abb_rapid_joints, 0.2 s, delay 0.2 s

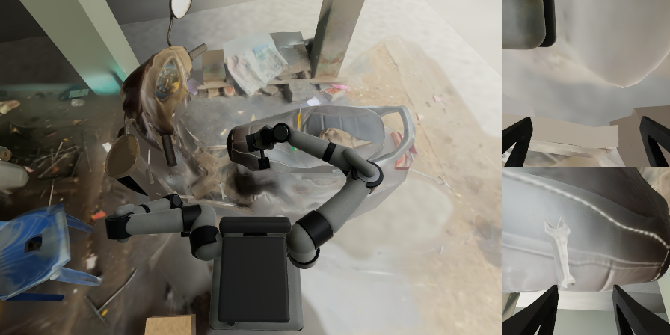R joints -86 47 -66 -117 -35 -34 -70, 423 -9 62, 48 3 -88, -18 98 -6, 45. L joints 17 106 -18 -133 -74 -34 -28, 201 330 -316, -2 -1 -100, -5 100 0, 89. Camera -177 -9 975, 47 3 -88, 2 -100 -2
T_ROB_R: MoveAbsJ [-86.3,46.7,-65.7,-117.3,-35.2,-33.7,-69.8], vmax, fine, tool0;
T_ROB_R: g_MoveTo 45.4;
T_ROB_L: MoveAbsJ [17.3,105.7,-17.9,-132.7,-74.5,-33.9,-27.9], vmax, fine, tool0;
T_ROB_L: g_MoveTo 89.3;

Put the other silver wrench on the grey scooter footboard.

T_ROB_R: MoveAbsJ [-86.5,48.4,-65.3,-116.5,-35.3,-35.2,-69.1], vmax, fine, tool0;
T_ROB_R: g_MoveTo 46.7;
